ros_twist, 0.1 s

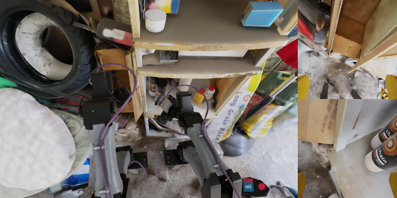R 229 -48 644, 57 53 -63, 78 -58 22, 93. L 202 160 817, 61 3 -79, 32 -93 21, 84. Camera -127 35 1349, 51 -3 -86, -8 -100 -2

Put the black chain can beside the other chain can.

right_twist: {linear: {x: -0.050, y: 0.094, z: -0.016}, angular: {x: -0.17, y: -0.14, z: 0.28}}
right_gripper: {position: 0.093}
left_twist: {linear: {x: 0.000, y: 0.000, z: 0.000}, angular: {x: 0.00, y: 0.00, z: 0.00}}
left_gripper: {position: 0.085}
